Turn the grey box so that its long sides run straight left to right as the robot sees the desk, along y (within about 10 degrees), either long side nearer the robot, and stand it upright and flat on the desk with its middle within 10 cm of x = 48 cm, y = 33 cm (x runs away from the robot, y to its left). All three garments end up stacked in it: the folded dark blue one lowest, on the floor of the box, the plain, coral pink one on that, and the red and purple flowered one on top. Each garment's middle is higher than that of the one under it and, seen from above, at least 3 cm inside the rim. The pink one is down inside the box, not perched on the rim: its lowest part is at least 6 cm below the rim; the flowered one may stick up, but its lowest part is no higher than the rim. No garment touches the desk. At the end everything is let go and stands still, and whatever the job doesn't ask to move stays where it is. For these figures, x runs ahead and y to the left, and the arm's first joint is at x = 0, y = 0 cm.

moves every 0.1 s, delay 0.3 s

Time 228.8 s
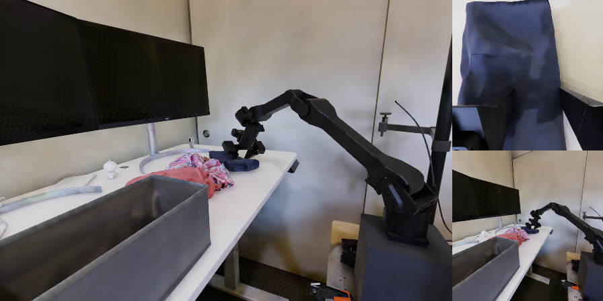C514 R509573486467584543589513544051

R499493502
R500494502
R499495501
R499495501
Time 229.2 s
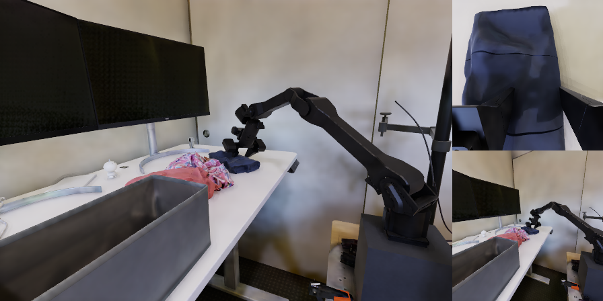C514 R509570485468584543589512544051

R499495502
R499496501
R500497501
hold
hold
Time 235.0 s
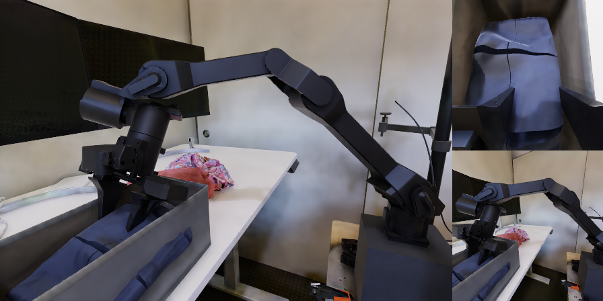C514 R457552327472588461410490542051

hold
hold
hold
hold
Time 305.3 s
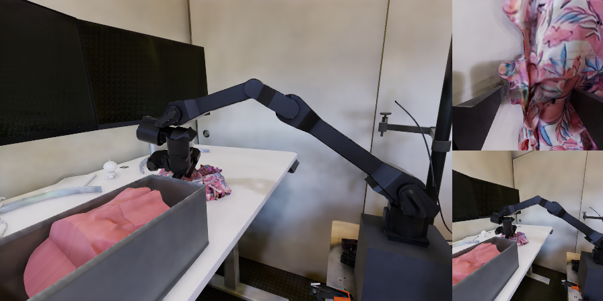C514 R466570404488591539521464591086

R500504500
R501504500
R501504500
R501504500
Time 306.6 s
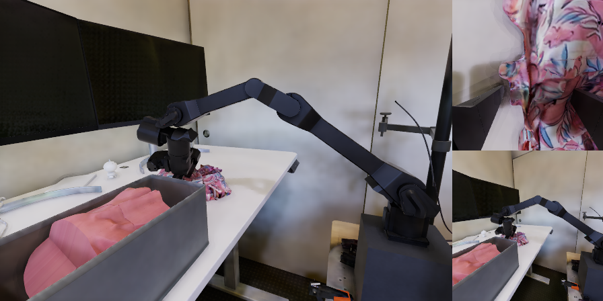C514 R466570404487591539521464591086

R500504500
R500503500
R501505500495500500500
R501507501491500502500
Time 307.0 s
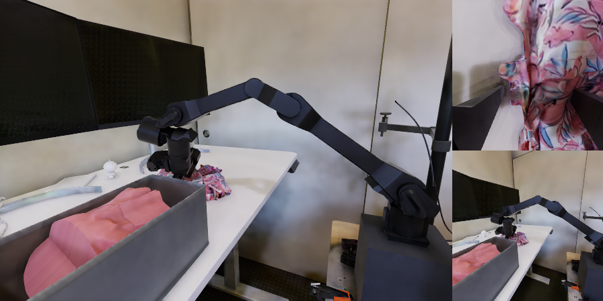C514 R466570404487591539521464591086

R501508502489500503500
R501507500492500502500
R501507501492500502500
R501507501491500502500
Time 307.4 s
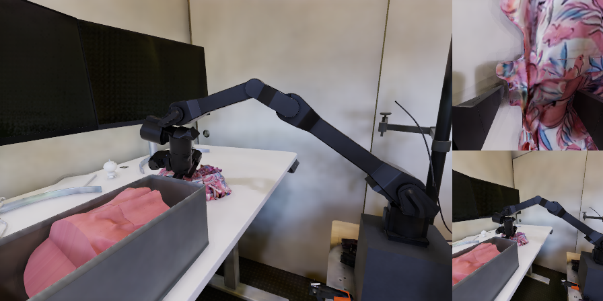C514 R466571404485594532522472593086

R501508501489499503500
R501507501492500502500
R502507500496500500500
R501506499
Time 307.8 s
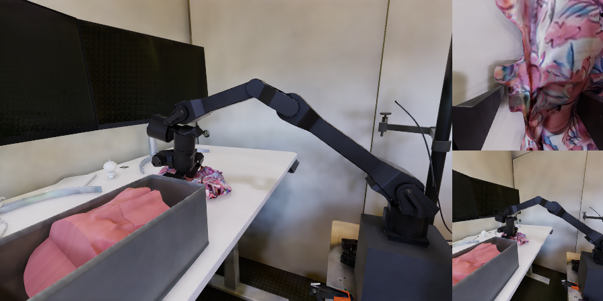C514 R466572404481596521524484596086

R502506499
R502506500
R501506499
R501506499
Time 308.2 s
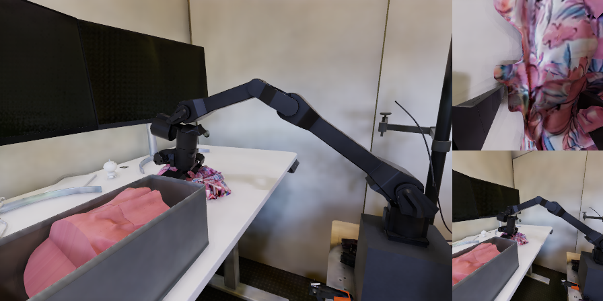C514 R465572404479596517524488596086

R502506500
R502506500
R502506499
R502506499
R502506499
R502506499
R502506499
R502506499
R502506499
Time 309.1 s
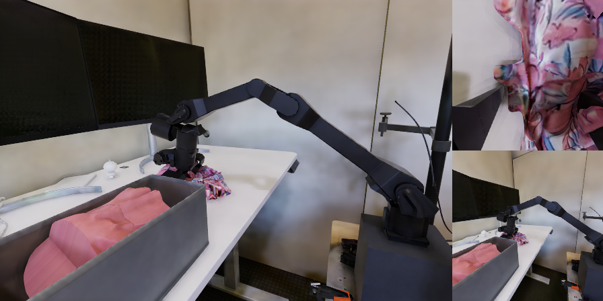C514 R465572404479596517524488596086

R502506501502500497489
R503506502504500495489
R503506502503500496484
R501506498500500498490
R502506500500500498494
R501506497499500498505
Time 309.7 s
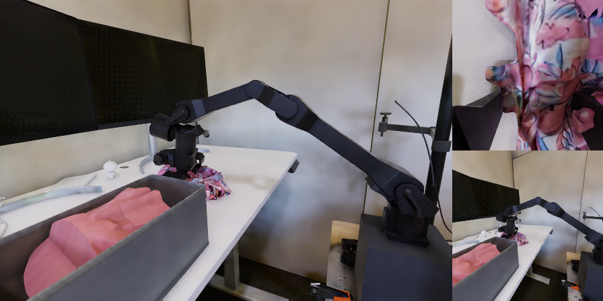C514 R466572405481596521524484596070

R501505499
R502505500
R502504500
R502505499
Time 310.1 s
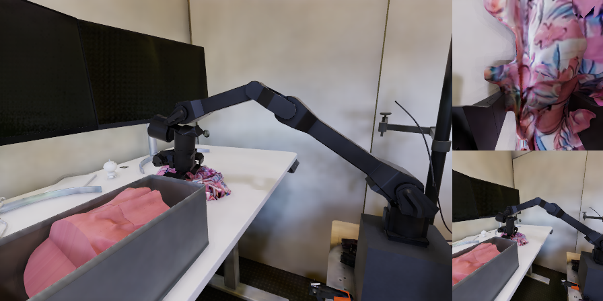C514 R466572405482596521523483596063

R501505499
R501505499
R502505499
R502505499
R502505499
R501504499
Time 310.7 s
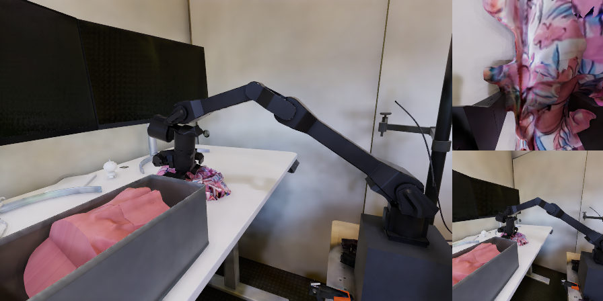C514 R466572405483596521524483596063

R501505499
R501505499
R502505499
R501505499
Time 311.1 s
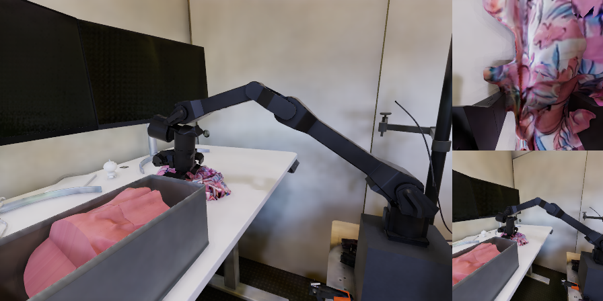C514 R466572405482596521524483596063

R502505499
R501505499
R502505499
R502505499502500499487
R502507499505500498487
R502507498504500497500
R501506497
R501505499
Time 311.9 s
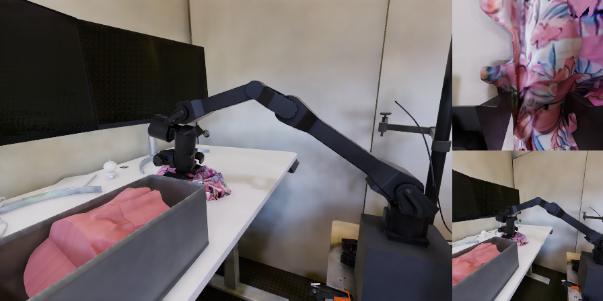C514 R466572406482596524524481595050

R501505499
R501505499
R501505499
R501505499
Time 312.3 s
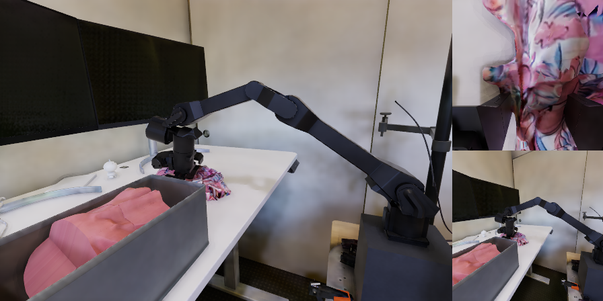C514 R466573406484595526523478595051

R501505499
R502505499
R501505499
R501505499
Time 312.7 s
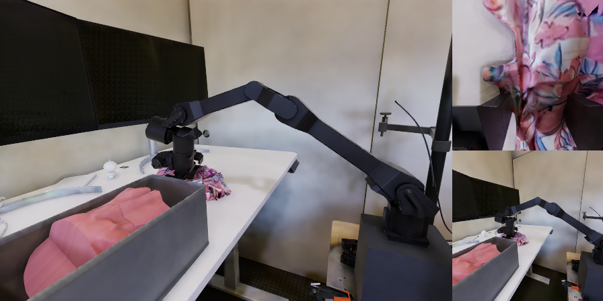C514 R466573406484595526523478595051

R501505499
R501505499
R501504499
R501505499
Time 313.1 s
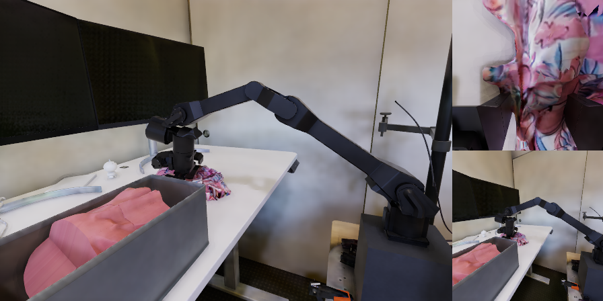C514 R466573406484595526523478595051

R501505499499500499487
R501505499499500499487
R501505499
R501506497
R502505498
R502505499
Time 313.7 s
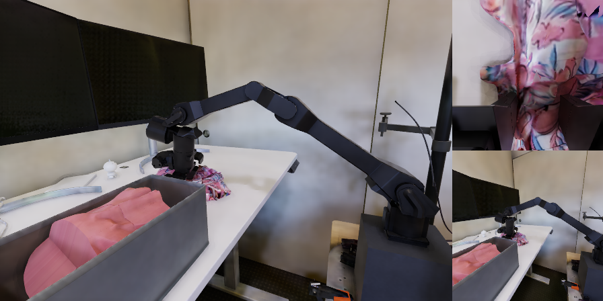C514 R466573406484595526523478595037

R502505499
R502505499
R502505499
R501504499
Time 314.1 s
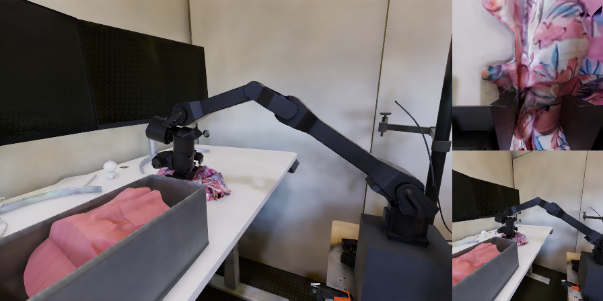C514 R466573406484595526523478595038

R501504499
R501504499
R501503499
R501504499
R501504499
R502504499
R502504499
R501504499
R501504499
R501503499
R502504499
R501506499494500501500
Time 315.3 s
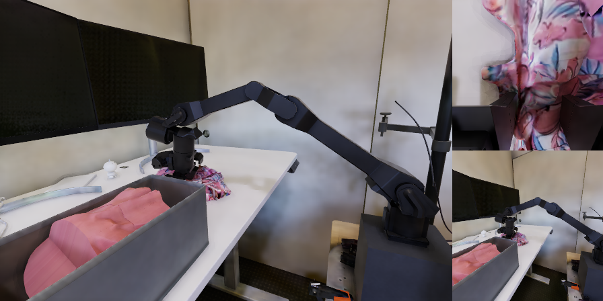C514 R466573406484595526523478595038

R501507499488500504500
R501509499485499505500
R502511499485499504500
R502510498491500501500
R502510498496500499500
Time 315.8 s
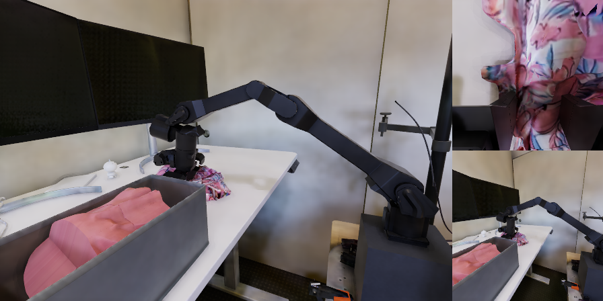C514 R466572406479596517525488596038

R502511497
R502511498
R502511498
R502510498
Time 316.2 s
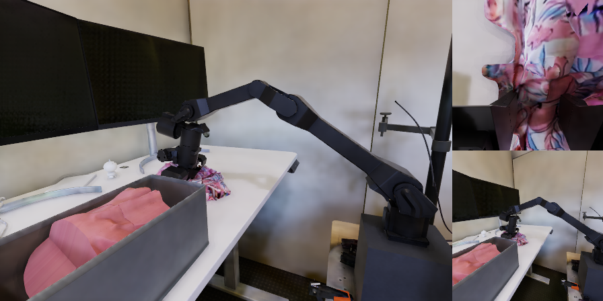C514 R465572406475597508525498597038

R503511498
R503511498
R503511498
R503511498
R502511498
R502511498
R503511498
